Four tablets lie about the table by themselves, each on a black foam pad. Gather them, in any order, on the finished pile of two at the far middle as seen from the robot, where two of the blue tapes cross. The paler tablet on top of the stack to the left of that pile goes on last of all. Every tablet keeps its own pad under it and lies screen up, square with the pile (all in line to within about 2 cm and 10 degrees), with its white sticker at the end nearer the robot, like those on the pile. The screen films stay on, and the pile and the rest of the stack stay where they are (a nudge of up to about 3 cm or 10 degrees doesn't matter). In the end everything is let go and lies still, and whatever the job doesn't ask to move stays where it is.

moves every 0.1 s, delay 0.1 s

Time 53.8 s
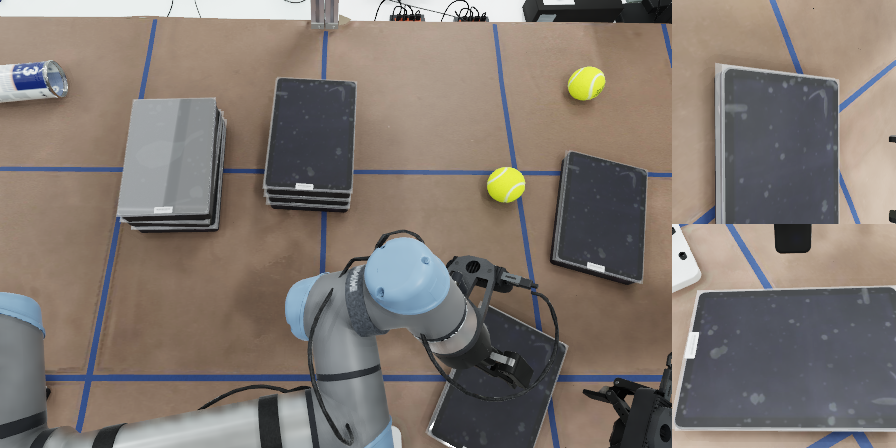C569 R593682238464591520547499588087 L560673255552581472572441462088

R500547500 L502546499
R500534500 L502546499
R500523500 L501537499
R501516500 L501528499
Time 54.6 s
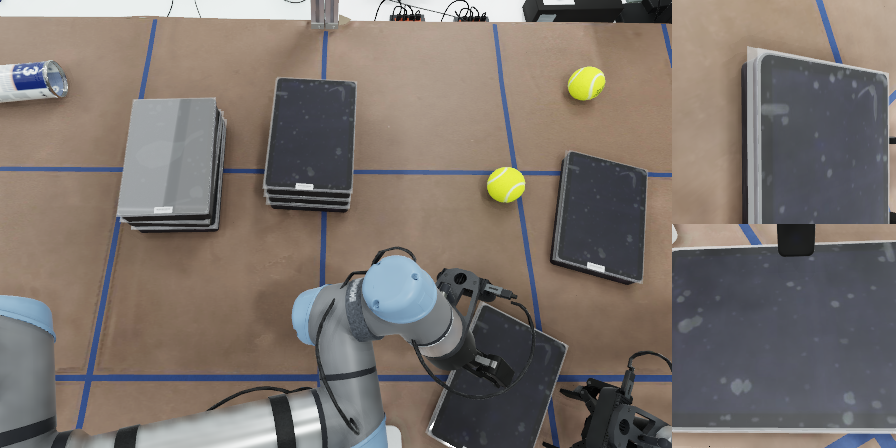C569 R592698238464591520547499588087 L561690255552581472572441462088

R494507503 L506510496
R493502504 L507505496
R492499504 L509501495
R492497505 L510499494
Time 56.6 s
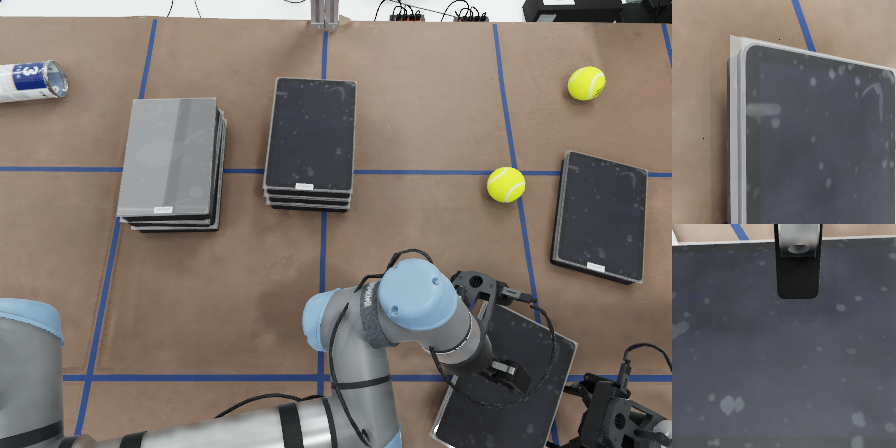C569 R589693239465592519546499589088 L564684253551582473573442462088

R495491502 L504492496
R495492502 L504493496
R495492502 L504493496
R496492501 L504493496
R496492501 L504494496
R496492501 L504494496
R495492502 L504494496
R495492502 L504494496
R495492502 L504494496
R495492502 L504494496
R495492501 L504494497
R491489509 L499492503
R486487516500499502500 L495489509500499498500
R478482530500497502500 L485485522500498498500
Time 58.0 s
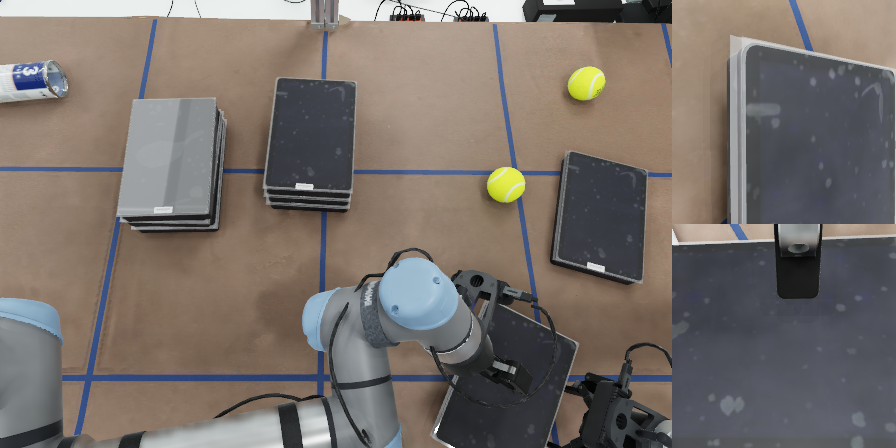C569 R589692240465592519546499589088 L564683253551582473573442462088

R470479542501496502500 L477482532500496499500
R464475551501495501500 L470480541499495499500
R460473557501494501500 L466478546499494499500
R457471561501494501500 L463477549499494499500
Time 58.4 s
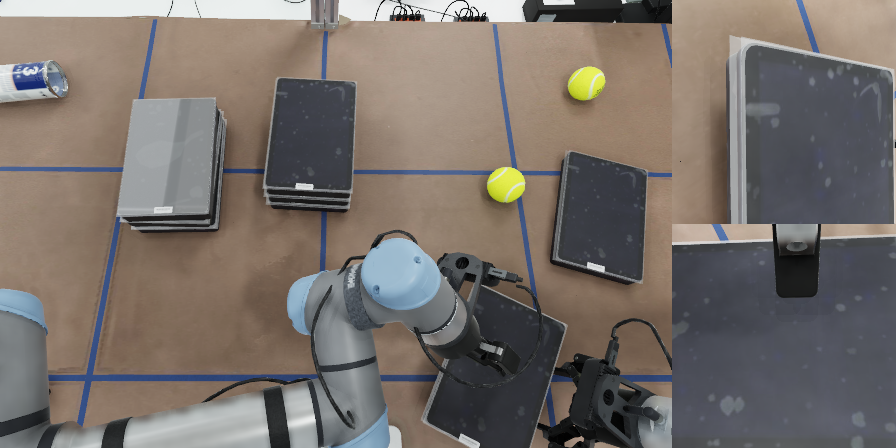C569 R584689248465592518544499590088 L558681260552582475573442464088

R456471562500494502500 L462476550500494499500
R456471563500494502500 L462476551500494499500
R456471563500494502500 L462476551500494499500
R455471563501494501500 L462476552500494499500
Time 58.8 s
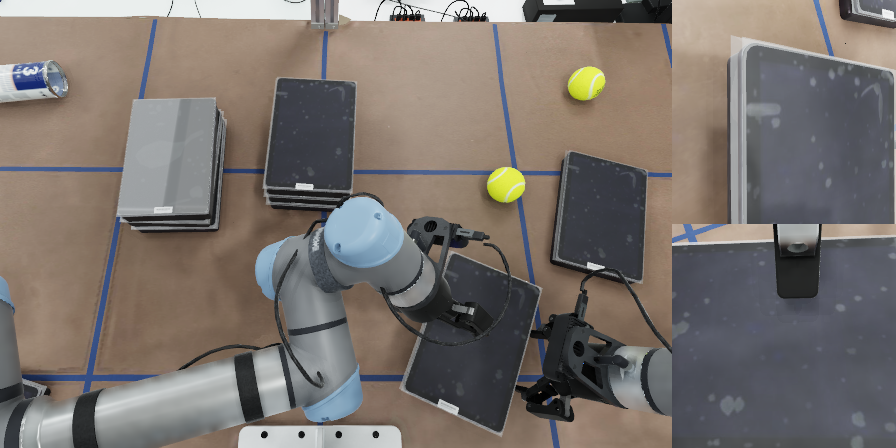C569 R575685262464592516539500592088 L549676273553582477575442468088

R455472563501494501500 L461477552500494499500
R455472563501494501500 L461477552500494499500
R455472563501493501500 L461476552499494499500
R455473562500493501500 L462476552499494498500
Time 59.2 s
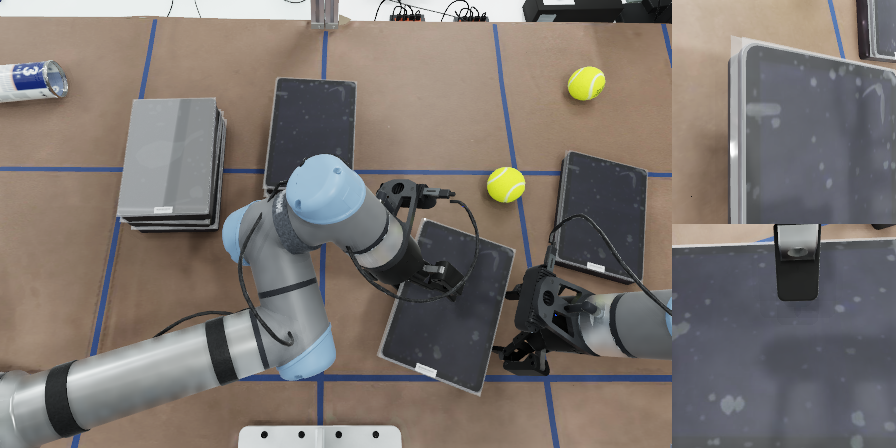C569 R566680276463592514535500594088 L539672286554582481577443473088

R455473562500493501500 L462476552499494498500
R455473562500493501500 L462476552500494498500
R455473561501494501500 L462476552500495499500
R455474561501494501500 L462476552500495499500
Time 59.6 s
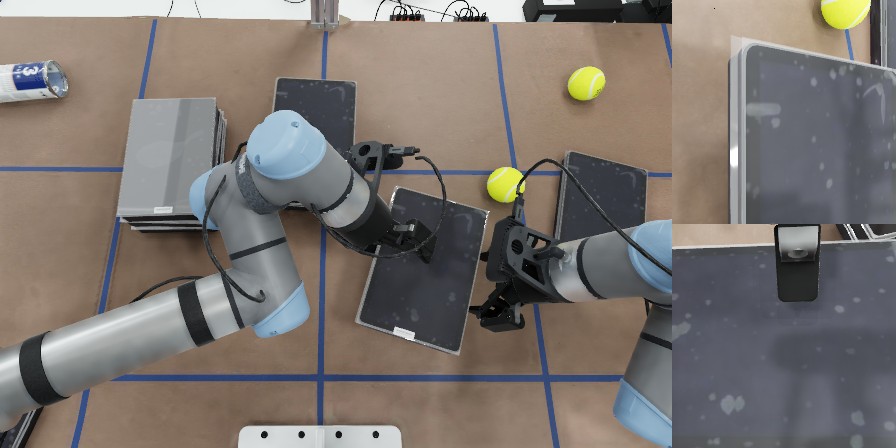C569 R556675291462592512529500596088 L529668299555582483578442477088

R455474560501494501500 L462476552500495499500
R455475560501493501500 L463476551500494499500
R455476560500493501500 L463477552500494499500
R454481561500493501500 L462483552500494499500
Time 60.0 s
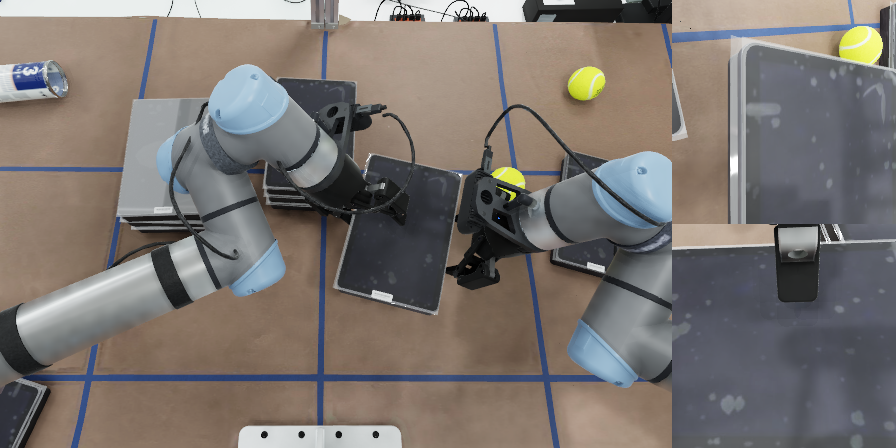C569 R547670305461592510525500597088 L519663312556582486579442481088

R453487561500493500500 L461489553500494499500
R453491561500493500500 L461493554500494499500
R452494561501493500500 L461496554500494499500
R452494561501493501500 L461497554500494499500
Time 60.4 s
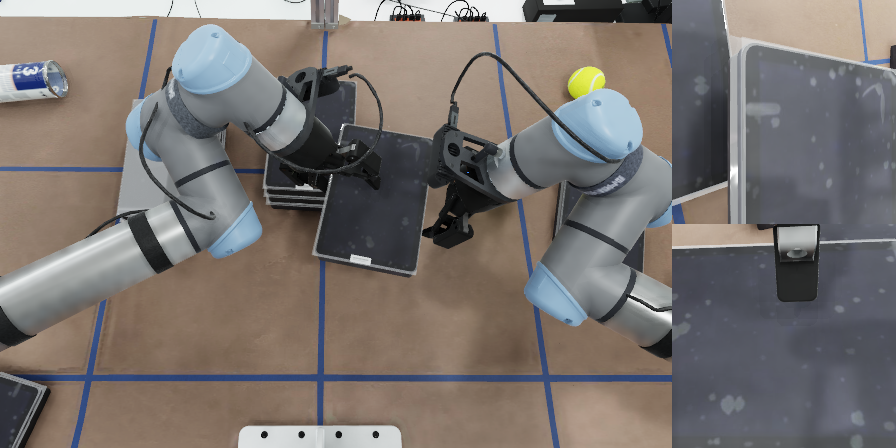C569 R538668320461592508519500598088 L510660325557582489580442485088

R452495561501493501500 L461497554500494499500
R452494560501493501500 L462497553500494499500
R452494560500493501500 L462497553500494499500
R453497559500493501500 L463498553500494499500
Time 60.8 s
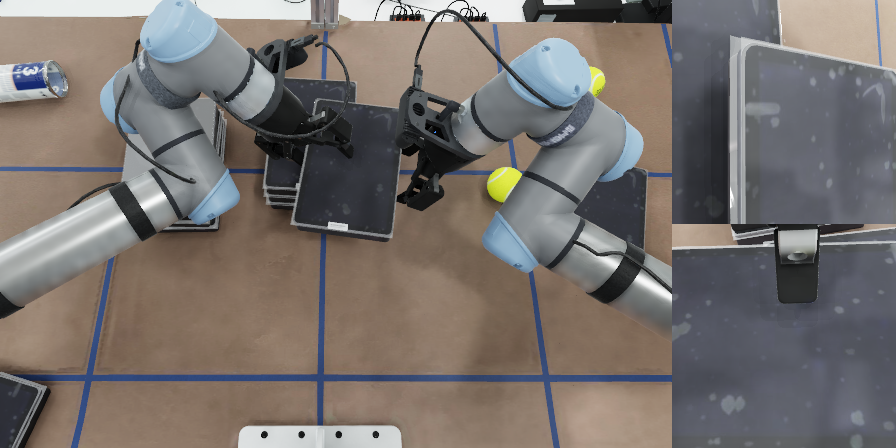C569 R527668335460592506514500599088 L499661338557582492581442490088

R454500559500493501500 L464499553500495499500
R456502555501493501500 L467501550500495499500
R458503552501494501500 L469502547500495499500
R465506542501495501500 L476504538500496498500
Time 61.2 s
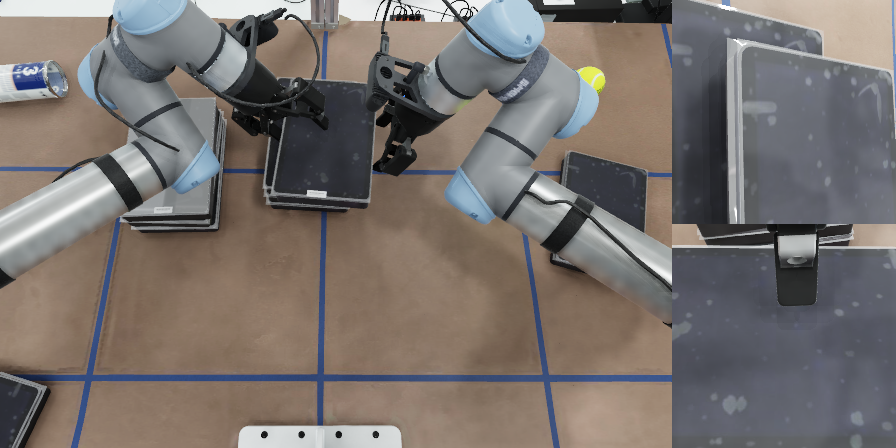C569 R518669349460592503509500600088 L489662351557582495582442495088

R471508532501496501500 L483506530501497498500
R479514521500497501500 L491512520
R485519512 L497516511
R489515505 L502513506
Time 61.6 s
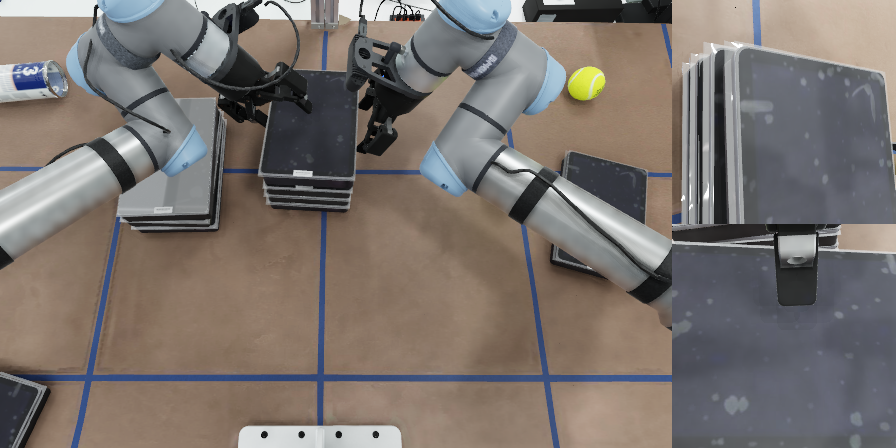C569 R512672359460592502506500600088 L483665360558581498581442497088

R491510500 L504508502
R493506497 L506504499
R494503496 L507502497
R494501495 L507500497
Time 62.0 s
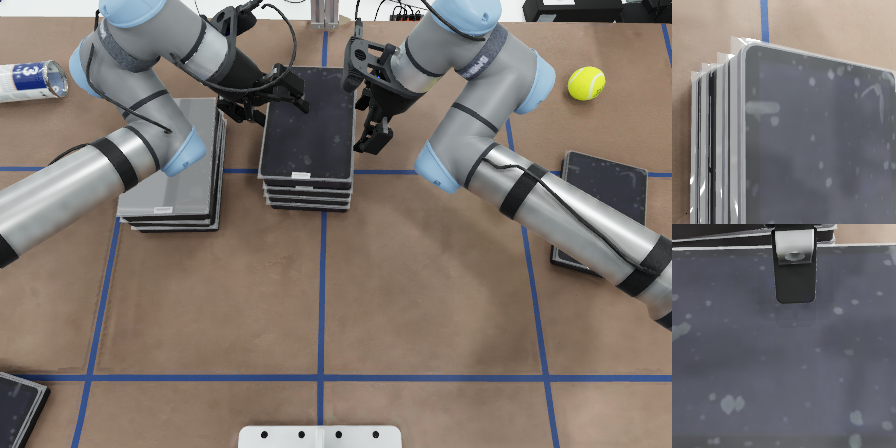C569 R511675360460592502505500600088 L482668362558581498581442497088

R494499495 L507499496
R494499495 L507498496
R494498495 L507498496
R494498495 L507498496
R494498495 L507498496
R494498494 L507498496
R494498494 L507498496
R494498494 L507498496
R496500495 L505500497
R499502496 L502501497
R503503496 L498502497
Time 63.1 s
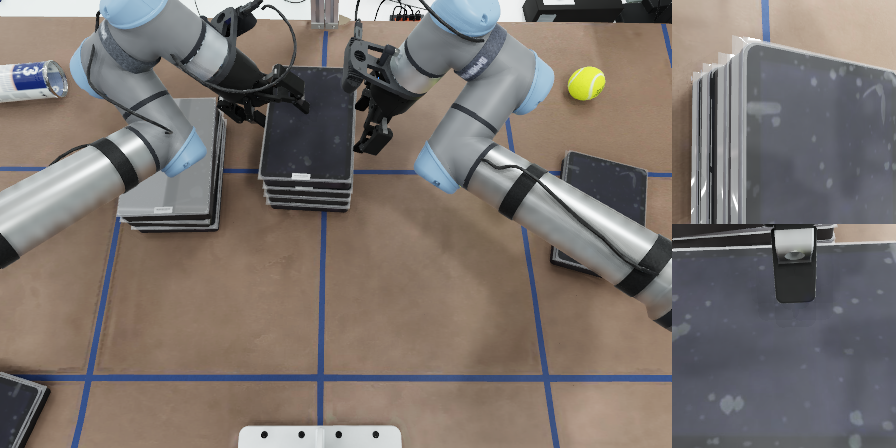C569 R511676361460592502505500600088 L482668362558581498581442497088

R507504496 L495503498
R510504495 L492502498
R514504495 L488502498
R513490496 L489493500
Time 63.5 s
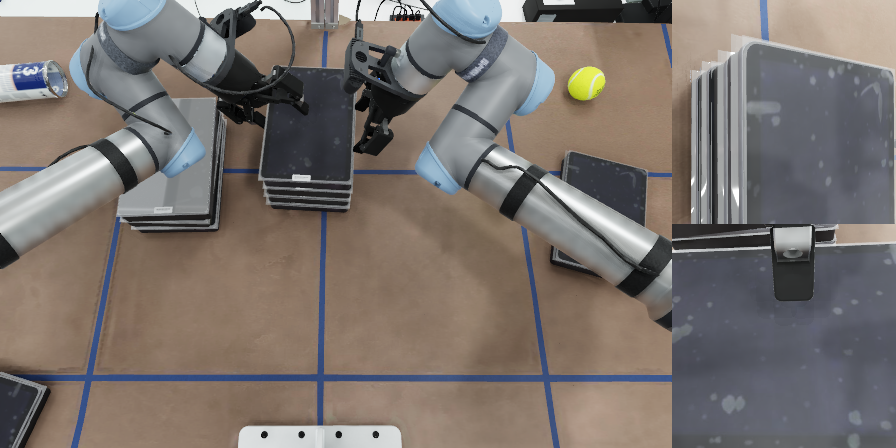C569 R511676360459591502505500600087 L482669361559581498581441497088

R512477496 L490482501
R534466496495509498500 L493461502
R557460496490518496500 L494445502
R587477496484530493500 L496441502
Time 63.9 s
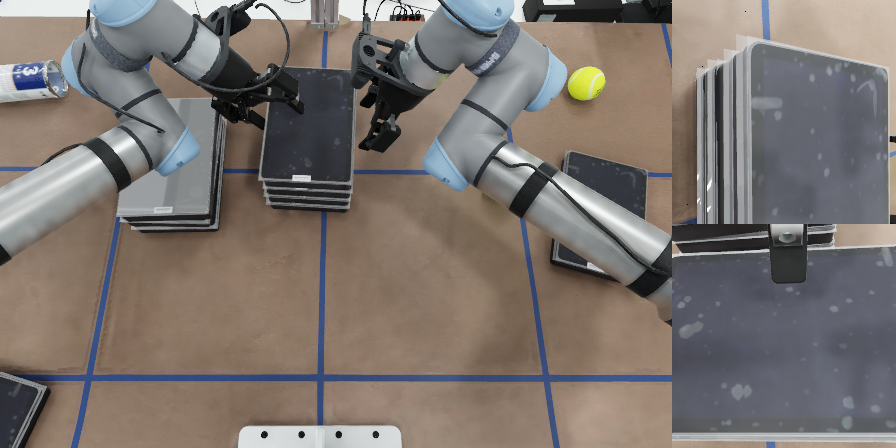C569 R514671360459591502506501600087 L480665360559581497581441497088

R609497497480538491500 L497441502
R622509497478544490500 L497456502
R630516497477547489500 L497470502
R633516497478548488500 L497483502
